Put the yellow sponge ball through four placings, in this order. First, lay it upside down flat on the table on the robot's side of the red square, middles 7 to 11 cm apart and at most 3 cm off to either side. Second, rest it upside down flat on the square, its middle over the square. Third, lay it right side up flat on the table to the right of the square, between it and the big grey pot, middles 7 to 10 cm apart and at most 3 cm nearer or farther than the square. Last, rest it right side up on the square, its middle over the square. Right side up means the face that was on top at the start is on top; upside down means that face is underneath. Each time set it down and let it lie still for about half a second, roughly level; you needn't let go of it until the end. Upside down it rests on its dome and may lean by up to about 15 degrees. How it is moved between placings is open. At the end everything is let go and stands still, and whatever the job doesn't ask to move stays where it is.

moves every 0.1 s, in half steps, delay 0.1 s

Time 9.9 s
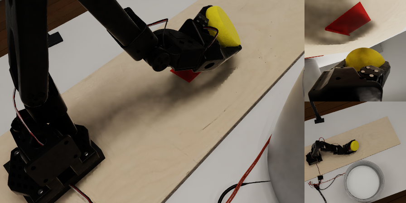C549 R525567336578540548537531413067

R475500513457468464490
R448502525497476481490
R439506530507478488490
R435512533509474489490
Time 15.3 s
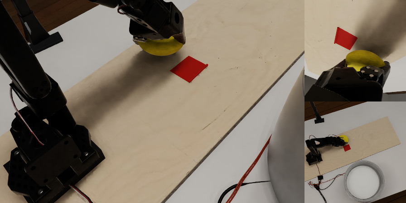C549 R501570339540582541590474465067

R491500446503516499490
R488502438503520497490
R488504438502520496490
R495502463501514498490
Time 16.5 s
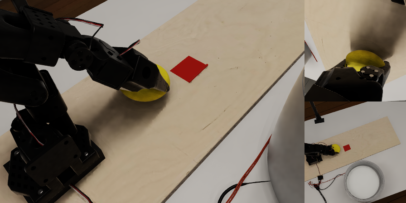C549 R495572318551580532579472445067

R500514491501506498490
R500516491
R500512491
R499506493
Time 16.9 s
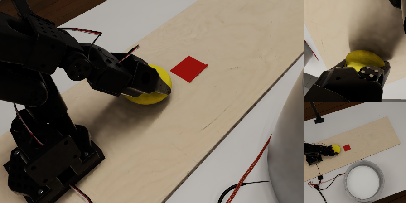C549 R495574318554577533577470444067

R501502494
R501502494
R501504494
R501502494
hold
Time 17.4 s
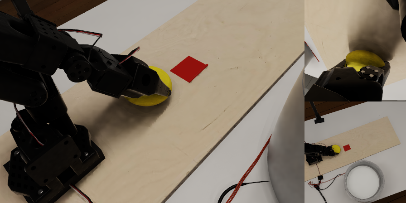C549 R495574317554578533577471443067

hold
hold
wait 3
R500506500
R500510500
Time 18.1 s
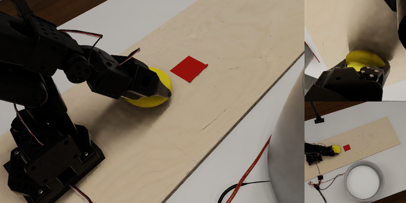C549 R495574317554578532576471443067

R498508499
R496506498
R496506498
R496506498
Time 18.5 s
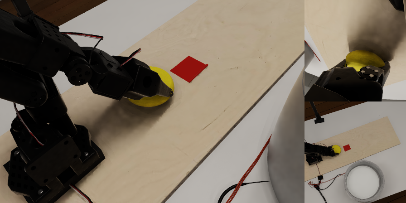C549 R496575317556576533576470442067

R496506498
R495506498
R496506498
R496506498
R496506498
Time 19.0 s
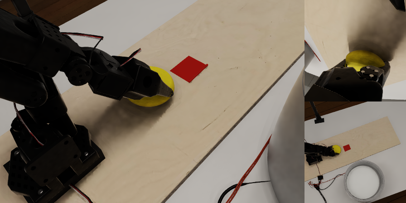C549 R496575317556576533576470442067

R496504498
R495506498
R496504498
R503486503
R511468509
R530468526500496500490
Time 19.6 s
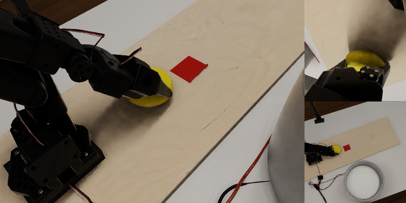C549 R495574317552579531577472443067

R550470541504494495490
R553488547500494500490
R556494551501494498490
R534496537503494497490
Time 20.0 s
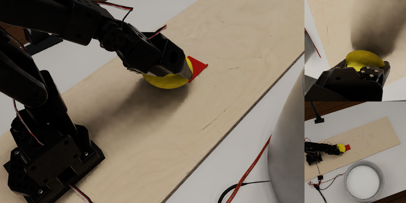C549 R505571323551580531578472443067

R528500532503494497490
R530506535
R522502529
R509504519
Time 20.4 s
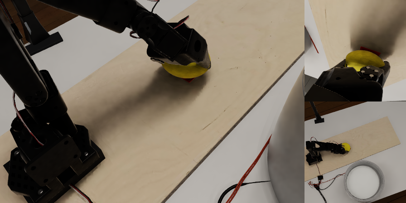C549 R511572328551580532578472445067

R505510513
R503506512
R502500510
R504498506501498498529
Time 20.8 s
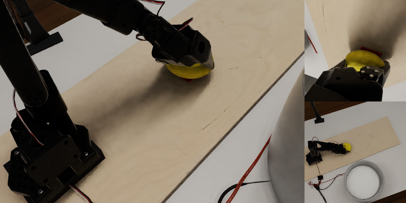C549 R512573329552579532578472445067

R507494503501500498529
R512492499501504498524
R515492496501506498507
R512492497
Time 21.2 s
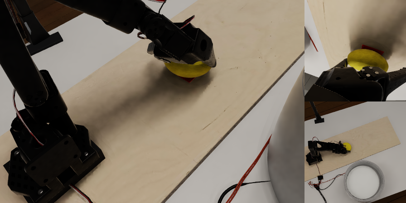C549 R513572329553578533578471444094

R508494497511510490500
R505494498523514482500
R501496494526516481500
R500496496526514481500
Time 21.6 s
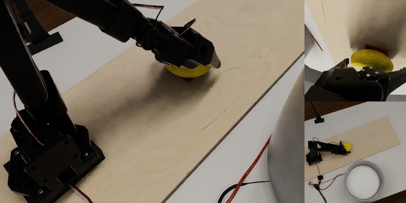C549 R515572328561571536572471437094

R497496497528512482500
R497498497530512482500
R495504496529510484500
R495504498529508484500
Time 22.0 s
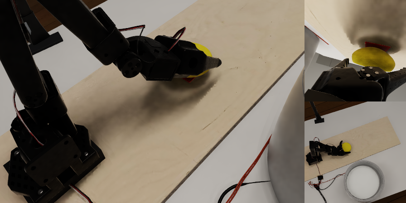C549 R515570328575551543561475425094

R494504499529508484500
R496504500529506484500
R495504502528504486500
R496504505531502485500
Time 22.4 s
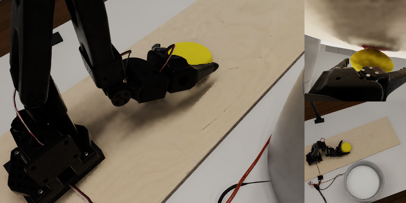C549 R514570327582533547554482418094

R498502504517500490500
R500502504
R501496507
R502496505
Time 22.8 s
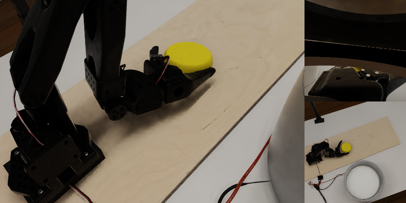C549 R513571327584524548552489415094

R502498505
R502498505
R500498504
hold
hold
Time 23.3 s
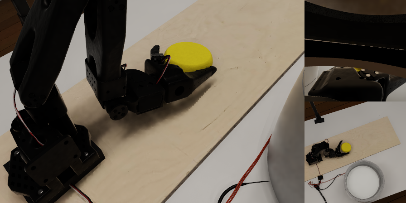C549 R514571327584523549552489415094

R495500502502498501481
R489500504502496501481
R488502503500496500460
R488504503499496502460
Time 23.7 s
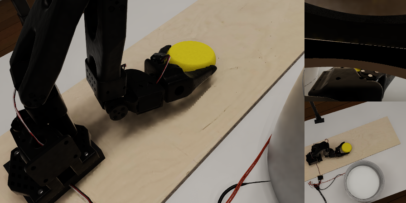C549 R514570327585521549552490415078

R490492502499498502467
R493482501499498502469
R495476502500498500469
R497476503500498500469
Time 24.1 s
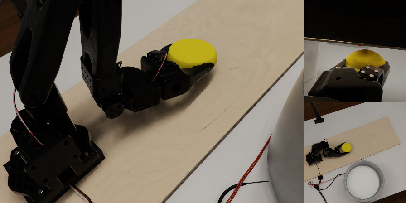C549 R513569327584521550553490416067

R495488502
R495496502
R495502502
R495502502
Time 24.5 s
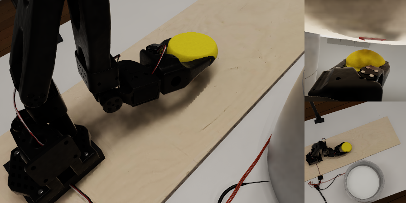C549 R513566327584520550552490416066

R495502502
R497502503
hold
hold
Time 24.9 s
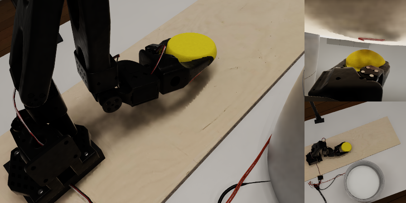C549 R512566328584521550553490416066

hold
R498500499537510525490
R498500499575518548490
R500500500584520552490
R500500500584520552490
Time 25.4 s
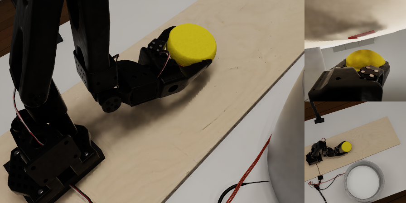C549 R512565328584522550543532415066

R502500501584520552490
R502502501584520552490
R500502500585520555490
R499500502586520553490
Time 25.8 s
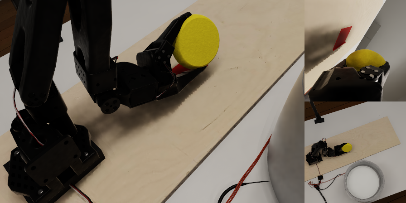C549 R512566327583523551505588452066

R502498501584520552490
R502500501583520554490
R502500501583520554490
R501498503583520554490
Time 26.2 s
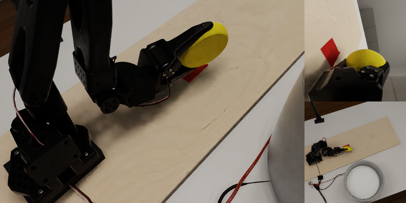C549 R512566327582523552464592516066

R501498503583520554490
R502500501583520554490
R502498501583520554490
R502498501583520556490
